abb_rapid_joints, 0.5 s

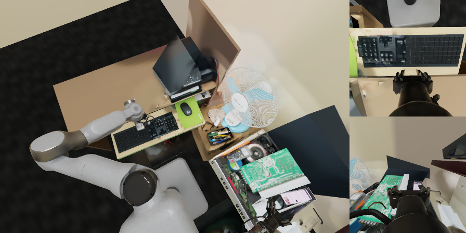R joints -77 80 33 117 7 -24 -6, 538 -220 141, 96 11 -24, 12 -99 2, 88. L joints 144 -45 -81 -114 36 -14 57, 55 569 -13, 1 12 -99, -100 9 1, 50. Camera 125 219 1022, 13 25 -96, 89 -46 0
T_ROB_R: MoveAbsJ [-77.3,80.4,32.9,116.5,6.9,-24.0,-5.5], vmax, fine, tool0;
T_ROB_R: g_MoveTo 87.8;
T_ROB_L: MoveAbsJ [144.2,-45.3,-80.8,-113.9,35.8,-14.3,57.1], vmax, fine, tool0;
T_ROB_L: g_MoveTo 50.1;

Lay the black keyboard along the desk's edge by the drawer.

T_ROB_L: MoveAbsJ [144.5,-46.8,-78.2,-118.7,37.6,-10.0,57.6], vmax, fine, tool0;
T_ROB_L: g_MoveTo 49.6;
